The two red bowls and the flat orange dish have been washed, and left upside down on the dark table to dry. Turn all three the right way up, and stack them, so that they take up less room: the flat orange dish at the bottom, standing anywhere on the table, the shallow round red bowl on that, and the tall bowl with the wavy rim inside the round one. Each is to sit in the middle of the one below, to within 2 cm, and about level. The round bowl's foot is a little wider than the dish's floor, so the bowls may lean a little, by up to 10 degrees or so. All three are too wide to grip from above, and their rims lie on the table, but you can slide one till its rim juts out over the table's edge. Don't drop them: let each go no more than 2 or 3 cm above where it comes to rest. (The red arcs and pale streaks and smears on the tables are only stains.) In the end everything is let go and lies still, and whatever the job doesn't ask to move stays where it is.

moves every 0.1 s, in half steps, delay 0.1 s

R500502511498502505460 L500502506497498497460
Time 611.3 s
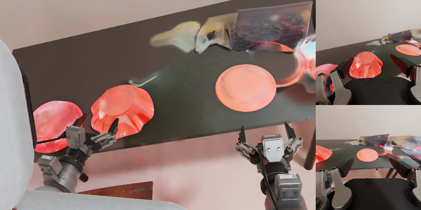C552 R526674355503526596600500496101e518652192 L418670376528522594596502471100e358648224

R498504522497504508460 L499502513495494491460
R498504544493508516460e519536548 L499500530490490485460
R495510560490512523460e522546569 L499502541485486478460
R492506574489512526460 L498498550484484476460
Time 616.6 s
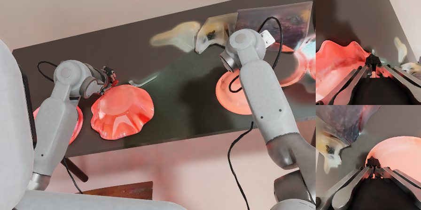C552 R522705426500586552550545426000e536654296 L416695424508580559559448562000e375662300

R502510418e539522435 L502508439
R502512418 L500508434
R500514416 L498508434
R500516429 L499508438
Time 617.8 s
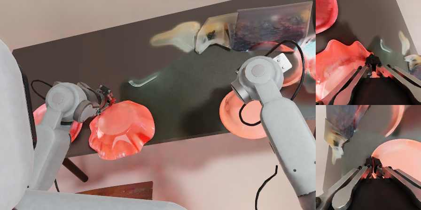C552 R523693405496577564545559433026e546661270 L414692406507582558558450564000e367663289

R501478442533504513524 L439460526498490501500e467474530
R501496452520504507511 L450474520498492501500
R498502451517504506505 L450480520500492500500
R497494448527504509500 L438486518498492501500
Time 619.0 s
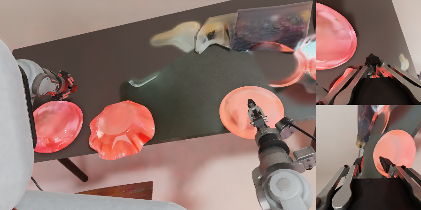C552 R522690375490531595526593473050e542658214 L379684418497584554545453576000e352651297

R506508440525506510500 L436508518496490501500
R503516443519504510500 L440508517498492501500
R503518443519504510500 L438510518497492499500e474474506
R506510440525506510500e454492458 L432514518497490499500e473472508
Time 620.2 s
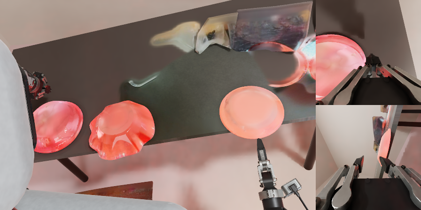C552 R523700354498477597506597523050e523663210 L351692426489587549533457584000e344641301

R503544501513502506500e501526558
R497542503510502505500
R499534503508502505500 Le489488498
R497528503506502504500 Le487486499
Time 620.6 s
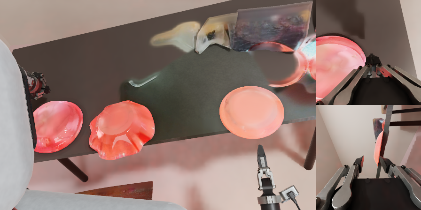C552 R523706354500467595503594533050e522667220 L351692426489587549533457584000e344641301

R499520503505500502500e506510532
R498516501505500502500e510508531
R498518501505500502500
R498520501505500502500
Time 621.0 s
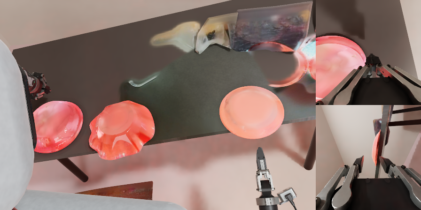C552 R524709354502463593502593537050e521670226 L351692426489587549533457584000e343640301

R497518503505500502500
R499512503 Le489486498
R498506501 Le489488498
hold
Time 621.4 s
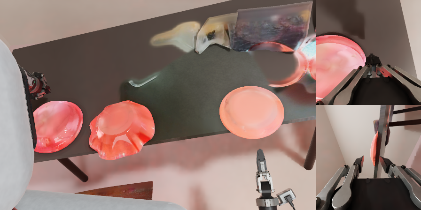C552 R524711355502461592501592539050e520671230 L351692426489587549533457584000e342639301

hold
hold
hold
hold
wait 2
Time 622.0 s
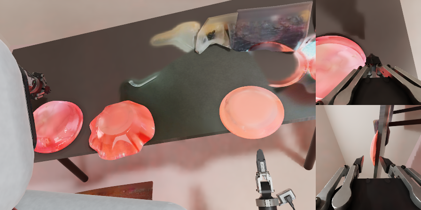C552 R524711355502461592501592539050e520671231 L351692426489587549533457584000e341638301

hold
R500496511 L500510500
R499492520 L499520498
R499484537 L498544494
R499478548 L499564492
R500474554 L501562474
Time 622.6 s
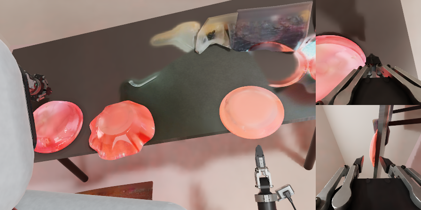C552 R523710360502462592501592538050e520671232 L351698426489586550533456583000e341639299

R499476552 L501550459
R499480541502502499460 L501526442
R500484532500502500460e518500519 L501514426
R500492517500500500460e522498513 L504512421
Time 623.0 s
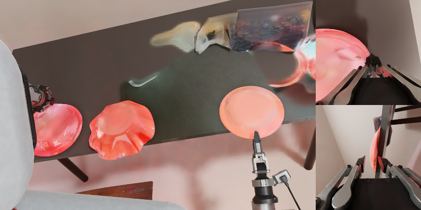C552 R523707368504462592501592538022e521672236 L351702418489586550533456583000e339640292

R498494507502498499478 L505512425
R503498501500500500491 L504510445
R503504501498500501492 L504510460
R503496501498500501492 L502492478499500498500
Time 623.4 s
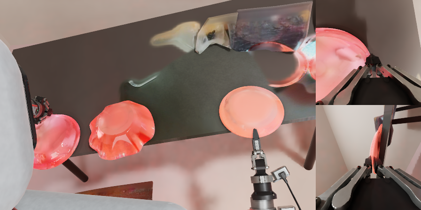C552 R523705369503461592500592539009e523671237 L351702408489586550533456583000e334638283

R503488501e520494490 L501476491503500497500
R502460506493502498492e533486464 L496446501514498499500
R502436510489502498492 L497424503525496497500
R500410517486502501492 L503430486533498496540e487498423
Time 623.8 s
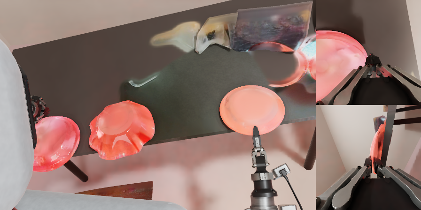C552 R523700371503467594501594533008e528669231 L351693408490581557531448579000e332636276

R501396523482504503492 L505442470536498494540e496506396
R501396530484504502493 L508476443532496494540
R500404532488504502494 L506492433528496495524
R501426530490504502495 L507506435522498496511
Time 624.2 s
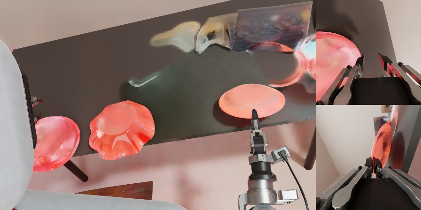C552 R523685377506482598501598518005e534665222 L353685401491565576527428564045e333637257

R502436523494502500495 L506506433524498495500
R503448518496502500495 L506506427528496495500
R503462514e499500498 L504514434520496496500
R500474506 L504512434520496496500
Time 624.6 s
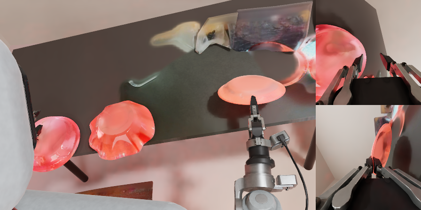C552 R523677380508487599501599513005e536664221 L355686388492550586524417551049e340639236

R505486502 L504502432528496495500
R503490501 L504516434519496495500
R503490501 L502516435520496496500
R503490501 L505508431528498495500e570496421
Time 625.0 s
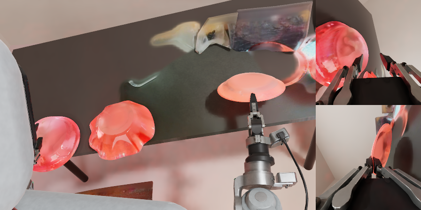C552 R523677380508486599501599514005e536664221 L356683378491532595521408533049e351638220

R503490501 L504524432517496495500e563496435
R503494501 L502522433518496497500
R501496502 L507508431528496495500
R500496500 L505524436517496495500
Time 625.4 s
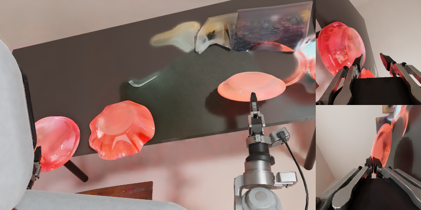C552 R524676381508486599501599514005e536664221 L358684365490512599518403514049e362638209

L505524436517496495500
L507512431528498495500
L505526440519498495500e515498490
L502542454520496496500e507520512
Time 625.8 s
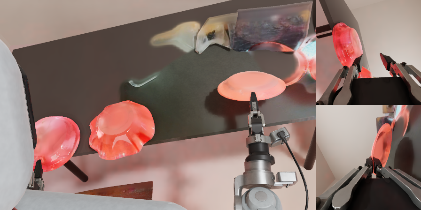C552 R524676381508486599501599514005e536664221 L359686353488497599514401498049e371640205

L506546459531498497500
L502578471532496494500
L496586491528496494500
L496570501519496495500e508564574
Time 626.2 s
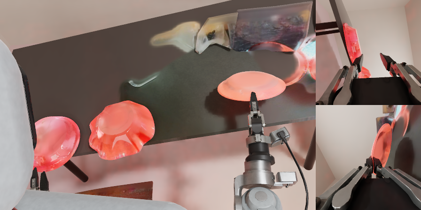C552 R524676381508486599501599514005e536664221 L360695348487473595511404474049e375649213

L496558501516496496500e499550569
L503550501514500499500
L501546504512500498500
L498538501509498496500
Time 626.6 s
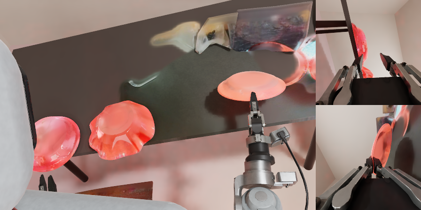C552 R524676381508486599501599514005e536664221 L359704348485462591510407463049e377659225

L500530500507498497500
L500524500
L501520502504500499500
L500518500506500500500
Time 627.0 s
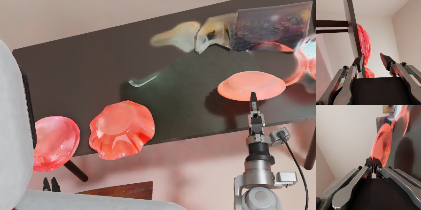C552 R524676381508486599501599514005e536664221 L359708348483458589509409459049e381664233

L503520501506500500500
L503520501506500498500
L503516501
L485508495501492497500
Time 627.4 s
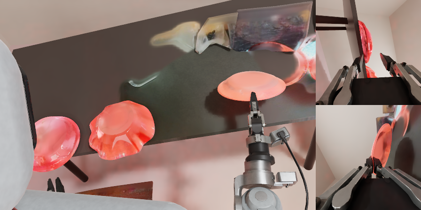C552 R524676381508486599501599514005e536664221 L361711348484455588508411455049e385667238

L488500496
hold
hold
hold
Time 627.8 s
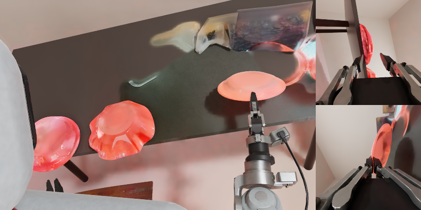C552 R524675381508486599501599514005e537663221 L359711348482455587509411455049e388668239

R500500500497504475495 L497496508
R500500500494506453495 L495494515
R498500501492510424495 L492486529
R499500503492512402495 L487480537
R497500503492512398495e510496505 L486474540
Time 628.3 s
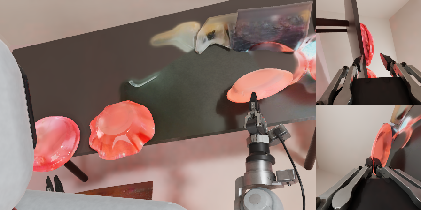C552 R524674380508486599552585508005e541662223 L358709353482455588508411456049e387668239

R499506503490514399495e486504492 L485474538e473498508
R508510499489518395495 L488480530501500502460e472496506
R510508498489518390495 L499486526501504502460
R508502499491518390495e495500493 L501496513500502500461
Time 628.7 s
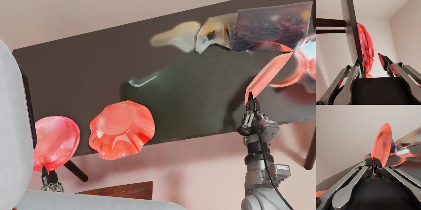C552 R523675381507487599596527497005e543661223 L356705359483454587509411455020e384668241

R504500500492516391495e491502493 L500498506500500500480
R510500498493518393495 L501502502498500501488
R510498498492518398495 L500502500498500501488
R504498500492516398495 L500494500497500499488
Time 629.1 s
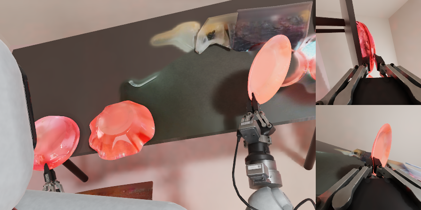C552 R523676381508487599586450487005e545660223 L356704360483454587509411455013e383667240

R500496500492514398495 L499486498e482490481
R503494501494512414495 L500460500495498498490e475476452
R500494500497508431495 L502438506491498499490
R498496501498504456495 L505444502493498498490
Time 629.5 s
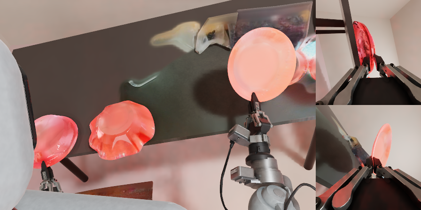C552 R524676381508487599537408485005e550658224 L355698361481459589509409460011e380664234

R492500501495500483495 L501440502493498498490
R486504501493496494495e504498499 L498434505488496496491
R483504500494496496495 L496420506488494496491e458450441
R478512500488494492495 L495416510488494496492e449450451
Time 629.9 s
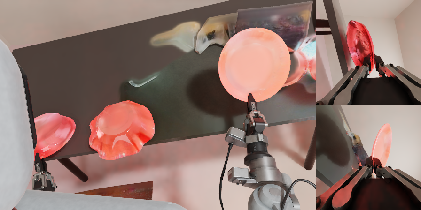C552 R521677381505491599529405490005e553656225 L354686362476466591508406467008e377657223

R467518502481490490495 L504422516486498497493
R460516503481488490495 L506424515488496496494
R459512505483488489495 L501422519488494496495
R457516504480488488495 L496422523487494494500e460466486
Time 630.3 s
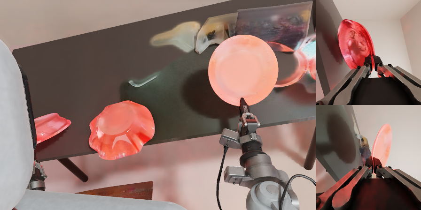C552 R514683381498506600522403507005e556654227 L354674366472478594506402479004e369650216

R459514505480490488495 L496418523490496497500e458470493
R450516504478488487495 L504428520493498498500
R442524505473484485495 L502440516493498498496
R438524507473482485495 L501460508
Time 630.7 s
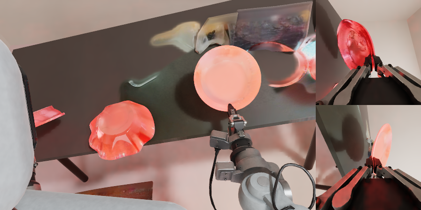C552 R504690381490526596511404527005e560654233 L353663370469487594504401488004e365646214

R439522509473482485495e501510551 L501476502e511504496
R439524509472482483495e489518556 L499494498e519508495
R435522510473484485495 L497494499
R440522511475484486495 L498492501
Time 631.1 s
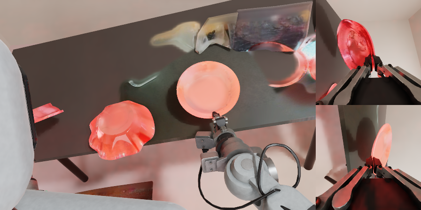C552 R492697382484549586495413549005e560655244 L353661371469487594504401488004e365645214

R444526511476486488495 L499492503
R468534510484490491495 L499492503
R482534509494494496495e474518515 L500494500
R499532503e476518494
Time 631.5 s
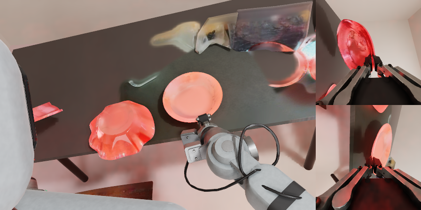C552 R484703383480560578485420558005e557657254 L353660371469487594504401487004e365645214

R500524500
R506510504500502500514
R504504505500502500513
R503500503500502500510
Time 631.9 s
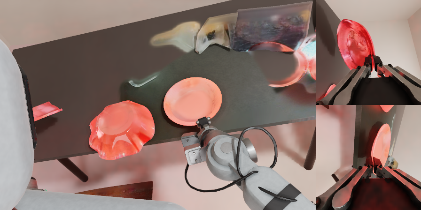C552 R483706383480560577486420559014e555659253 L353660371469486594505401487004e365645214

R503502503
R503502503
hold
hold
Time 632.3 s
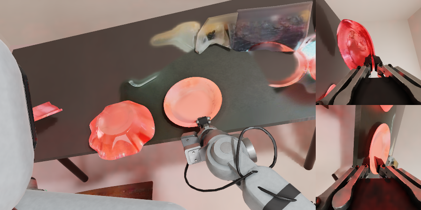C552 R484706383481560577486420559017e555659253 L353660371469486594505401487004e365645214

R503494492
R505488485
R511474468
R516466457
R528456457e525480454
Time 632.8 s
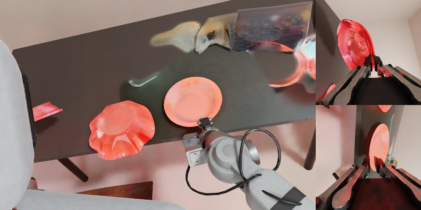C552 R486702378481560578486420559017e558657249 L353660371469486594505401487004e365645214

R538452459e528476450
R534464472 Le508506499
R536466477 Le508506499
R544462476
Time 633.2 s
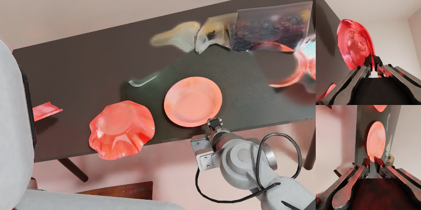C552 R493694372481560577487420559017e563652242 L353660371469487594505401487004e366645213

R552460480
R542466481
R534472482
R529476487
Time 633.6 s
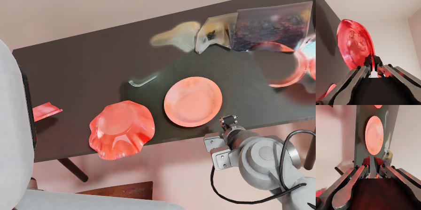C552 R502687369481560577487420559017e569645238 L353660371469487594505401487004e366646213

R523480489e512482480
R518484491e508488482
R512490491
R510492492
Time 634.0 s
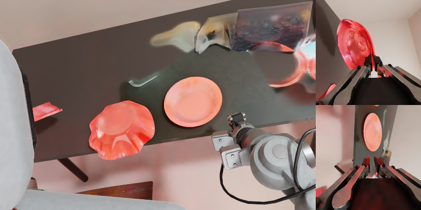C552 R506683368481560578487420558017e572642235 L353660371469486594505401487004e366646213

R509494490
R510492492
R510492492
R510492494
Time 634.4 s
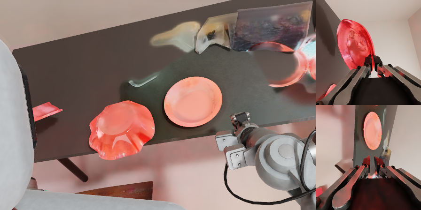C552 R508682367481560578487420559017e573640233 L353660371469486594505401487004e366646213

R505496496
hold
R499500496
R499500496
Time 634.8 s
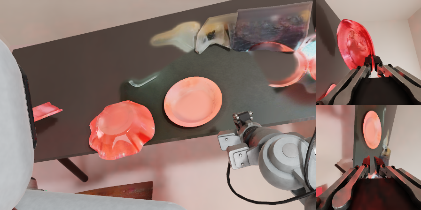C552 R509681366481560578486420559017e574639233 L353660371469486594505401487004e366646214

R499500496
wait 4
L500500500493496522496
L500500500486492546496
L503504501475490574496
L504506500469488591496e473490508
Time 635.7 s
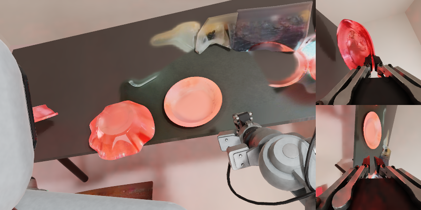C552 R509681366481560577486420559017e574638233 L353659371468485594537407498004e362645215

L504506499467488597496e497498499
L494508496466482599496
L490500497465480608496
L494502496464482613496e543516483
